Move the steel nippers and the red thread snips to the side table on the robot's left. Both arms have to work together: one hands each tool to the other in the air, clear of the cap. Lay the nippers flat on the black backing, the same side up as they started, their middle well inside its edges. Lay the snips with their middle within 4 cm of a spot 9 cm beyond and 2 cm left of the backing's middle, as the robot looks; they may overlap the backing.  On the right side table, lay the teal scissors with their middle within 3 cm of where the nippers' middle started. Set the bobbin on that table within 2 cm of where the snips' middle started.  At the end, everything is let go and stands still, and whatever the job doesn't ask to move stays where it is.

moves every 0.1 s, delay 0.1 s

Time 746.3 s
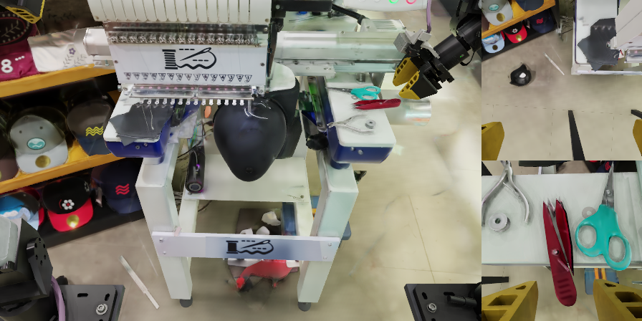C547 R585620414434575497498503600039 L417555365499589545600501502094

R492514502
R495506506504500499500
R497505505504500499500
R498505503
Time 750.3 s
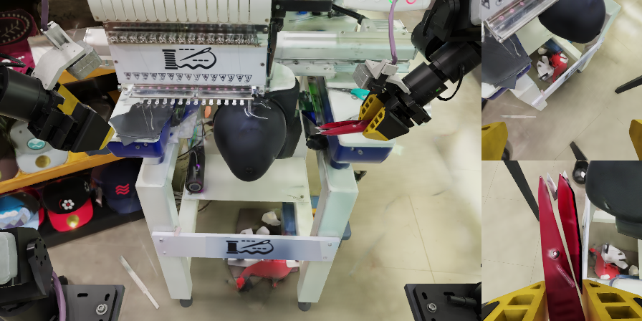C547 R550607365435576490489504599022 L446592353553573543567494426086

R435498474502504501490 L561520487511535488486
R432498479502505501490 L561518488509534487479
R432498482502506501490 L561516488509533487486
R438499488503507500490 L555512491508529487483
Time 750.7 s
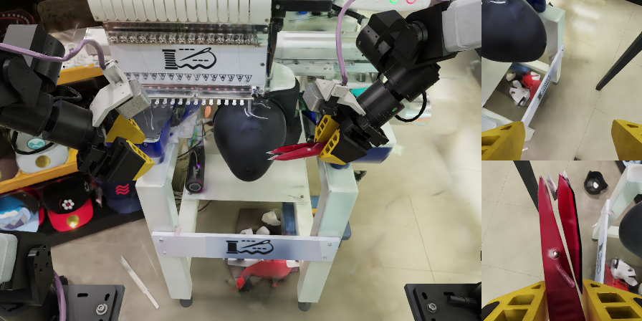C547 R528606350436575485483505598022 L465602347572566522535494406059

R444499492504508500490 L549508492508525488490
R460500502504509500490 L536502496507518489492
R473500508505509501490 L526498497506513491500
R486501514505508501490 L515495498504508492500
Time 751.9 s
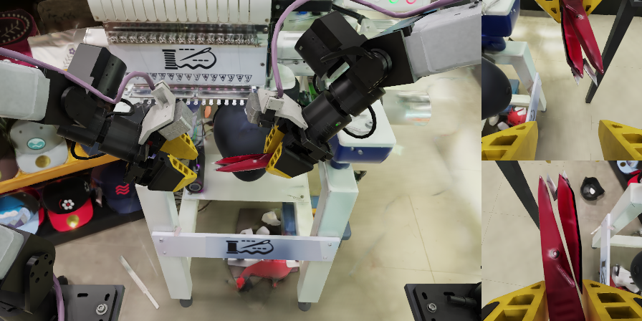C547 R509605345435576491489503599021 L481606345583556505506499400044

R499502501 L500500498
R500502500
R501502499
R501501498
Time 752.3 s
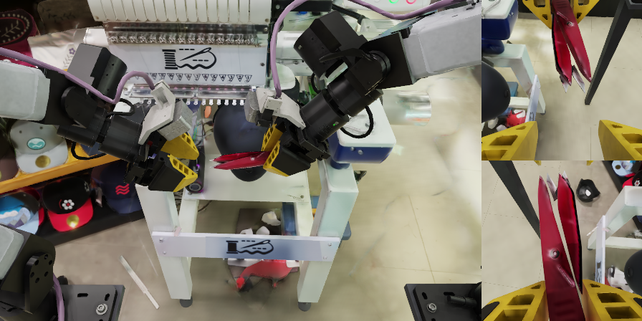C547 R508605346435575493490501599021 L481606344584555504505499400044

R501501498
hold
hold
hold
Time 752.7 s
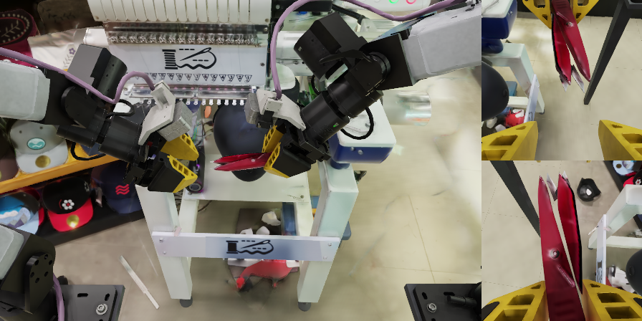C547 R509606345435576492490501599021 L481606344583555503505498400044

hold
L511496499500495500500
L522492497500490500500
L530490499501488500500
L531488510502486500500
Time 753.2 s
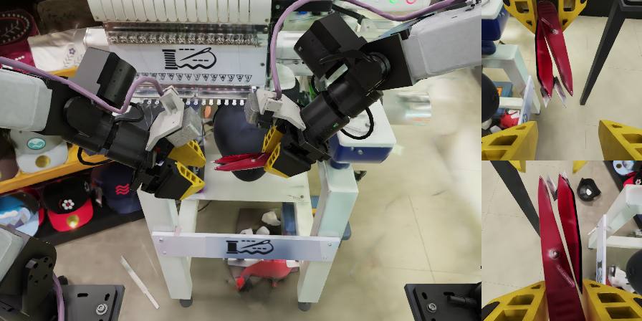C547 R509606345435576492490501599021 L486606340583556502505497400044

L528491519502486500500
R499498501 L527492520502489499500
R497496503 L520491518503492498500
R496495504 L513489517504494497500
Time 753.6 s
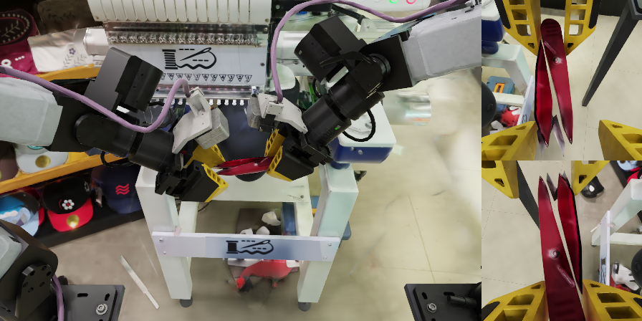C547 R510607344437577491490503599021 L493606340581558508512496401044

R496495504 L509487515505495496500
R497495503 L507487514504496497500
R498496502 L506489512504497497500
R499497501 L505490511504497498500
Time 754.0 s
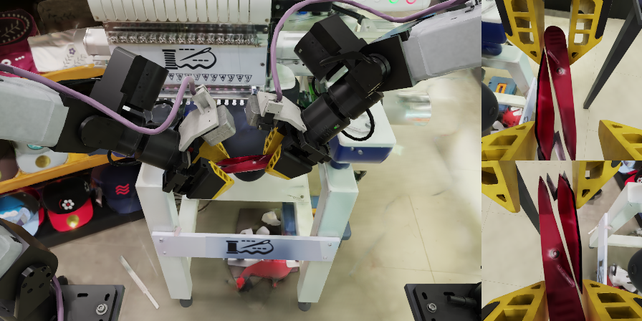C547 R509606345435576492490502599021 L495606341581557510515496401044

R499498500 L504491510504497498500
R500498500 L502494507503498499500
R500498500 L501497505
L500499502
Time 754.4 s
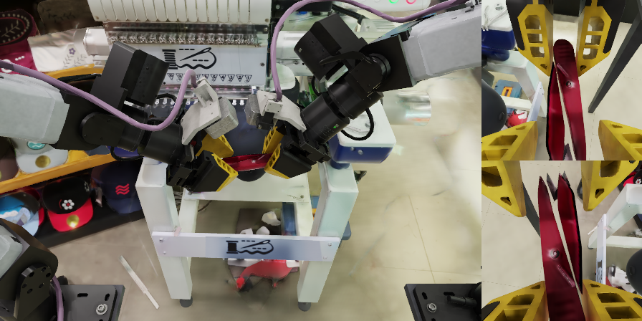C547 R509606345435576492490501599021 L496603343582556513517499401044

hold
hold
hold
hold
L500500500499500500460
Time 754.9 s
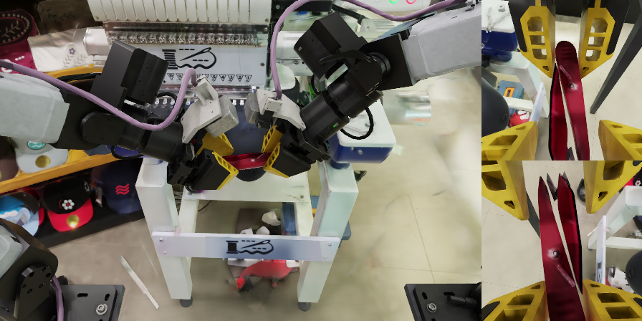C547 R508606345435575492489501599021 L496603344582555514517500401044

L500500500500500500460
L500500500500500500475
L500500500500500500475
L500500500499500500475
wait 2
R500500499499500499523
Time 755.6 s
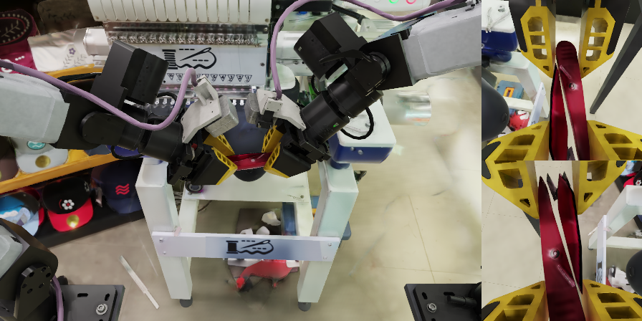C547 R509606345435575492489501599021 L496603344582555514517499401025

R500500499499500500523
R500500500500500500516
hold
hold
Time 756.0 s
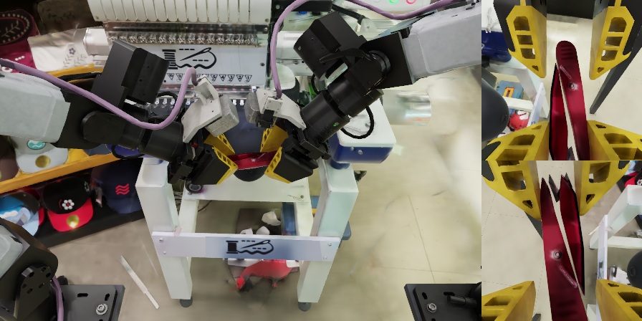C547 R509605345435575492489502599043 L496603344582556514517499401025

hold
R509499501 L485500497
R518496502 L471500495
R529494503 L453502499501498499490
R538493504 L441507499501497500490
R546498507 L432515502499496501490
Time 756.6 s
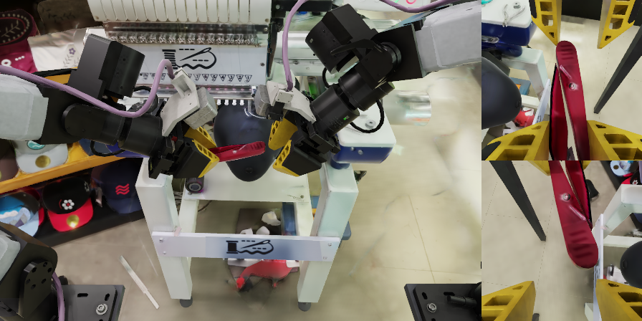C547 R513603348434575494491500600043 L486601347581555520523500403025

R550503509498497499500 L430517503498496500490
R553506512497496500500 L430517504498497499490
R552504514498495501500 L434513506499498498490
R550504516498494502500 L439509513501499497490
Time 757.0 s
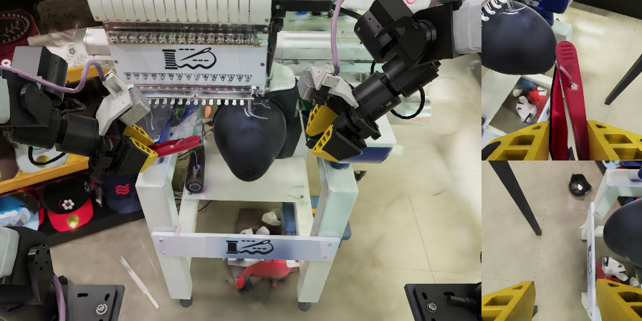C547 R530602355434575496495500600043 L460607355575558531540498408025

R548505517498494502500 L442507518503499497490
R546508518498493503500 L447508525503501496490
R544509519497493503500 L450509531503501496490
R541512521497493504510 L456509540503502496490
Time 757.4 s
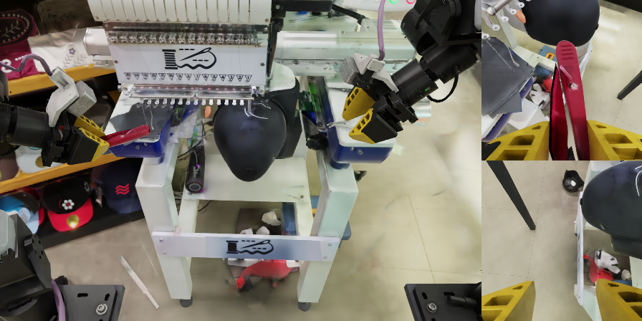C547 R546603366433574498495499600043 L437611366572558537547498412025

R538515522497494504510 L460510545502501496490
R532520525497494504517 L472509553501500496490
R528523528497495504512 L482510558500499495490
R523525531496496505517 L500510563499499494490
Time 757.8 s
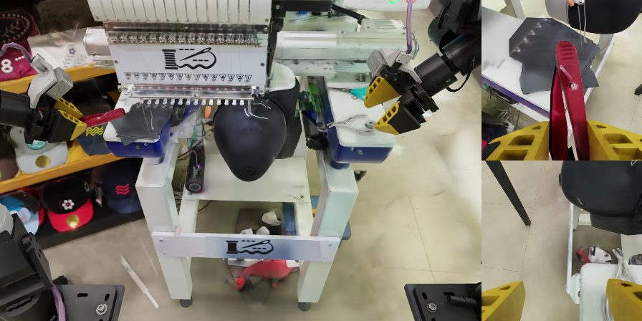C547 R559608378431572497493498600061 L421616385571558540547503412025

R520526532496497505511 L514510568498499494490
R512523529495497504506 L524509564497500493490
R504519525495498503500 L524508560497499493490
R498513515494498503500 L516506542496498494490
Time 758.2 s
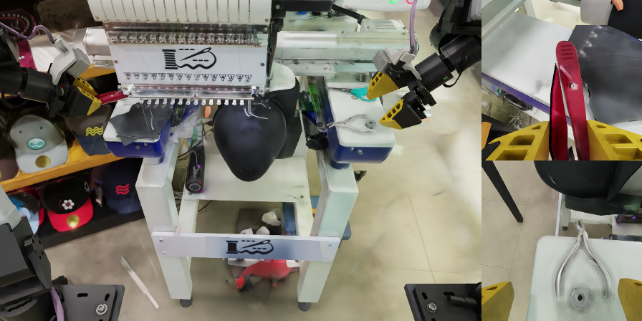C547 R566615393430571497491496600075 L423619408571558540546504411025

R496510507493499503500 L511506527496497494490
R496508498492499503500 L508505510495498495490
R496507492492499503500 L506505501496499495490
R496507489492499502500 L506505497496500496490
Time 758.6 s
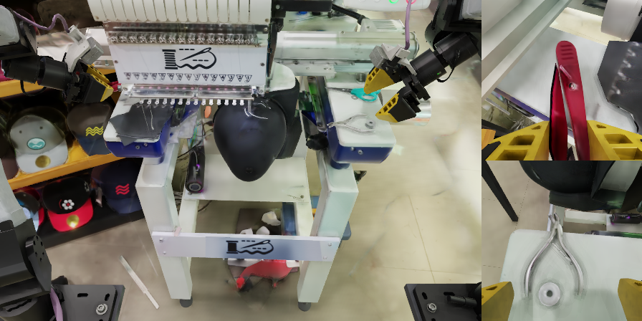C547 R566617399429571497491495599075 L425620418572556541548503412025

R496507489493499502500 L506505496497500496490
R496507490493500502500 L506505496497501496490
R496507490493500502500 L506505496497501497490
R497506491494499502500 L506505495497501497490
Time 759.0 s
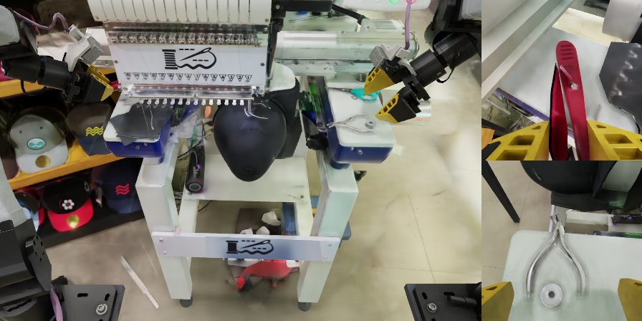C547 R566617399429570496491497600075 L425620419572556541549501413025

R498505492495499501500 L505503496498501497490
R498503495497500501500 L503500497
R499500498 L501501497
L501501497
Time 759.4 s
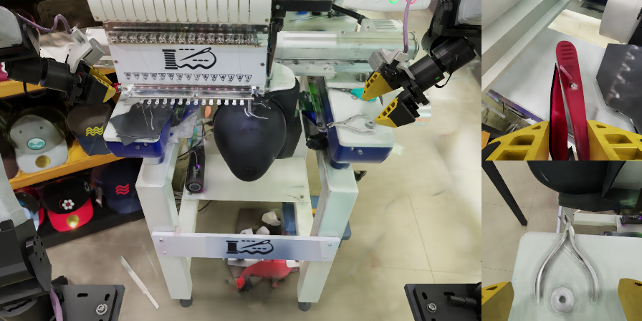C547 R566619397428569492491502600075 L426620418573555540548500412025

L500501498
L500501498
L499501499
L499502499
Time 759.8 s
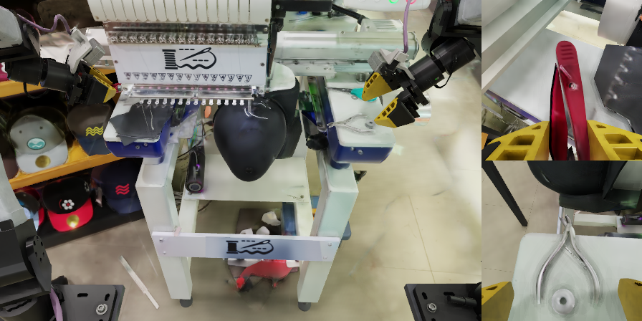C547 R565619396428568492491502600075 L426620418574555540548499412025

hold
R501498501
R501498502
R501498502
R501498502
R501498501
R501498502
R500498501
R500498501
R500498501
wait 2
R496506501500499500500 L506502502
R490513502 L512504504
R489518502500498500500 L517506506
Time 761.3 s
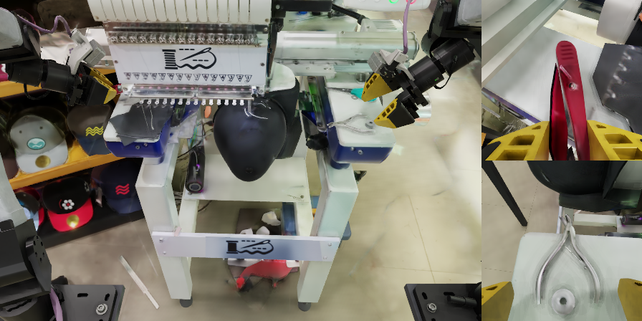C547 R565619397428569492491501600075 L427621417574555539548498412025

R489521501 L520506510
R493523500 L515507510
R496525499497500500500 L509508510
R497527497496501500500 L502509508
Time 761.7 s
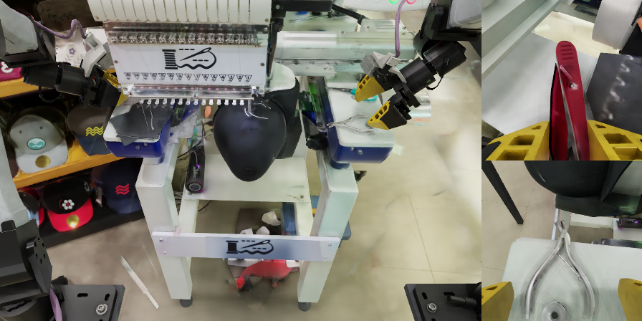C547 R562621398428569493488498599075 L433624418575554538547497412025

R497528497495501500500 L499510506501498502490
R497524497495501500500 L499507505501499502490
R497520497496500500500 L499504504501499503490
R498516496496500500500 L499501505501499503490
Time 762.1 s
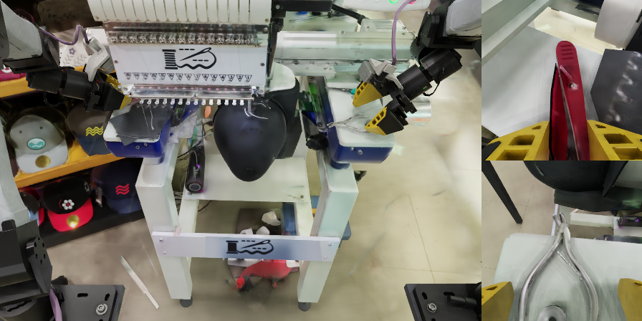C547 R562625398428569494489498599075 L434626419575554538548496412025

R498515496495500500500 L499500505502499503490
R498514496495500500460 L499500504501499503515
R498514496495500500460 L499500504501499503515
R498512496496500500460 L499499503501499502513
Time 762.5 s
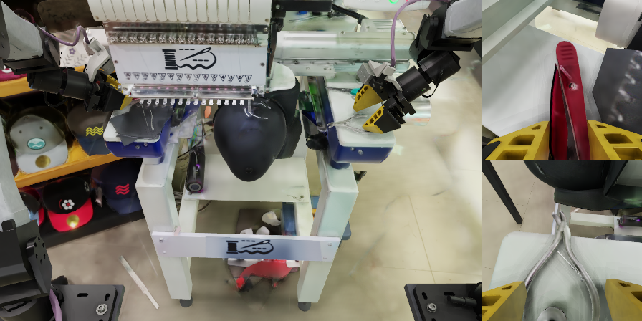C547 R562626397428569493489499599047 L434627419575554539548497412032

R500510498498500499463 L498499503
R501510499499499498473 L498499502
R503510501500499497495
R504508499500499497500
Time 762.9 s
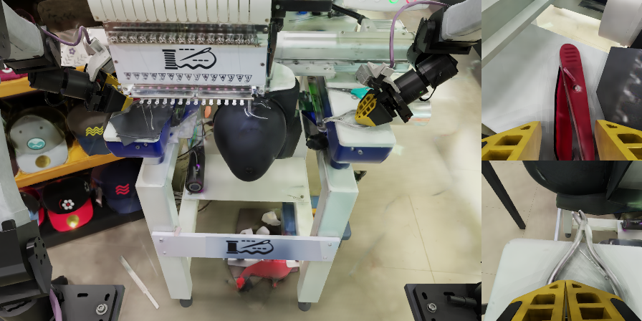C547 R561626397426567492490501599000 L433627420574555539548498412039

R504508499499499497500
R504508498499499496500 L500498500
R504508498499499496500
R504507497499499496500
R505497497499499497500 L494488497
R506486498499499497500 L489477494
R507474497499499497500 L481469483
R507462497 L473461475
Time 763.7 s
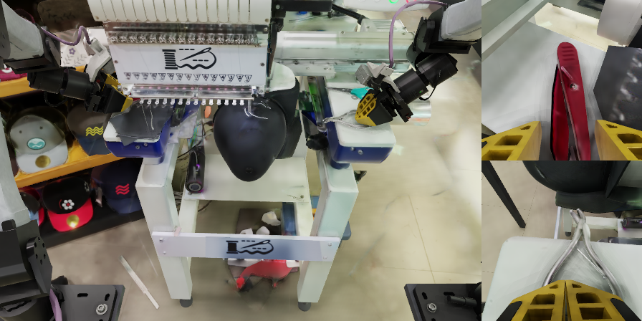C547 R561627397427568491489501599000 L433627419574556538548496412039

R500455486 L467460456504501500500
R494451476 L469465437503501500500
R486451458502501502500 L480472422501503498500
R481454447503502502500 L489474419502504498500
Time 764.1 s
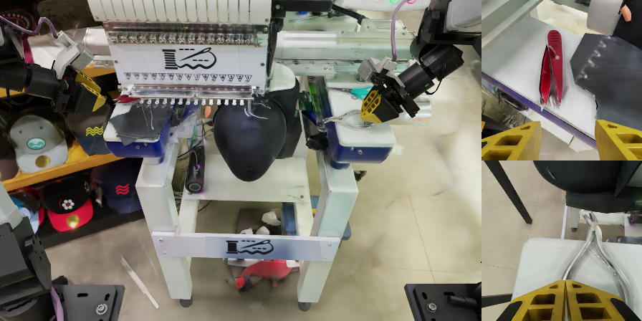C547 R562621392429570488489505599000 L422618405571557540551498414039

R472460444504503502500 L507474420503505498500
R467465450506504503500 L522474421503506498500
R460470458506504503500 L540475428504506497500
R455473464506505504500 L550477436504505497500
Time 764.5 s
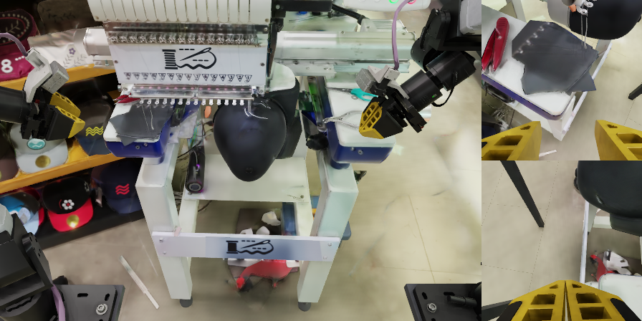C547 R553614371431571487488507599000 L423612379572558538549497413039

R448475471505505504500 L559481444503506497500
R444476475505506505500 L564484453503507497500
R441477480505507505500 L569487463502512497500
R440479483504508505500 L571491469501516496500
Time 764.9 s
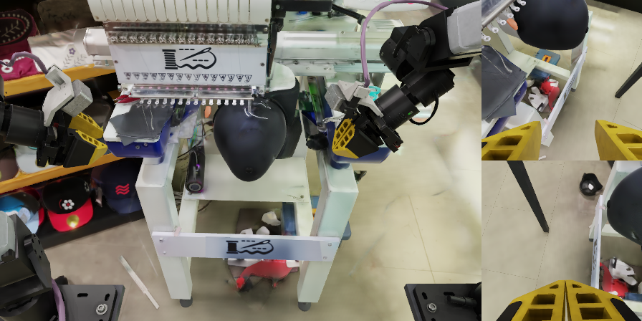C547 R537611357432572487486505599000 L443608359575558533540500408039

R440479486504509505500 L573493476499518496500
R440478489504509505500 L573496478498518496500
R447478493504509506500 L567497483499515497500
R454477496504509507500 L559497489500512498500
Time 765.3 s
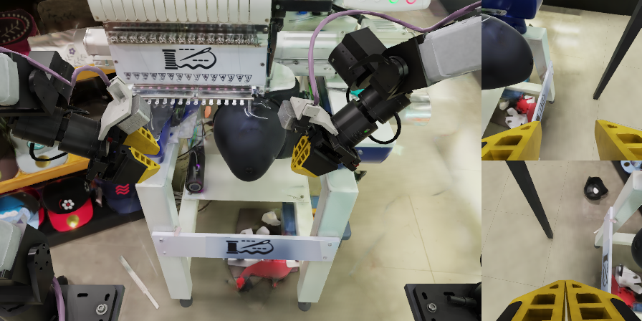C547 R518611346433573487487506599000 L468607348582556512515499401039

R469478501504509507500 L541497497501506499500
R479479504504507507500 L528497503501502499500
R488479507504506506500 L513499506
R492480507504504507500 L505500506
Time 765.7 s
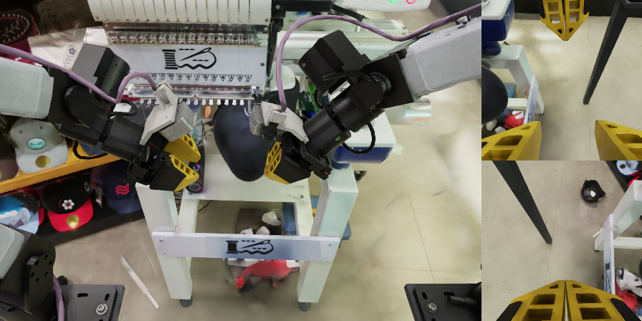C547 R509610344433573491492505600000 L482606344584555502503499400039

R494480506504502507500 L502500504
R494480504504500507500 L501500503
R494480503504500507500 L501500502
R494480503504500507500
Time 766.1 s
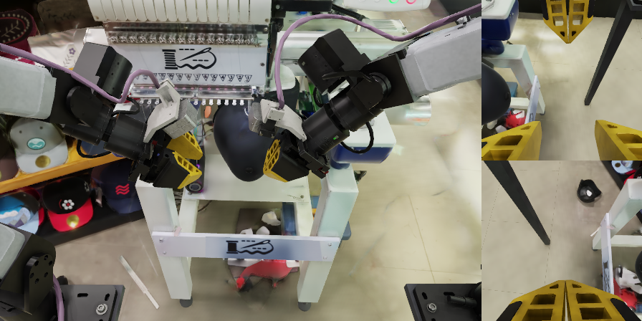C547 R509610345432573493495505600000 L483606345583555504505498400039

R495481503504500506500
R496486502503499505500
R497493500501499503500
R498497499
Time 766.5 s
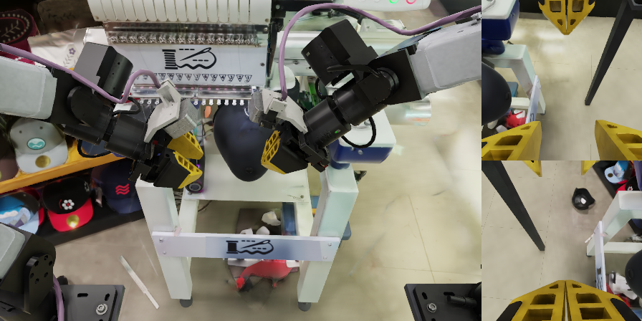C547 R508606346429571496496501600000 L483606346583555504506499400039

R499498499
hold
hold
hold
